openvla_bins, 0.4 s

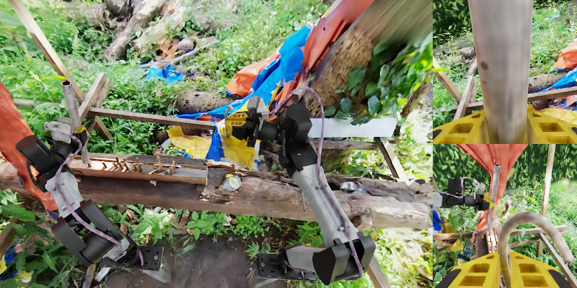R 37 -63 687, -96 -25 15, 29 -79 53, 7. L -482 -57 834, 10 -72 68, 97 24 11, 26. Camera 971, 2 -56 -83

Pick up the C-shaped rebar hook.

128 128 128 128 128 128 0 123 137 144 128 128 127 0
